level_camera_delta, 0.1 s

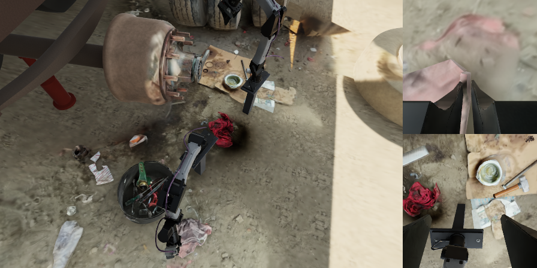R 165 745 1235, -37 89 27, 58 -1 82, 87. L -132 1351 51, 18 58 -79, -98 7 -18, 10. Camera 1387, 0 86 51, 100 0 0

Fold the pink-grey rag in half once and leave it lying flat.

R500500500500500500500 L483493481512509485499
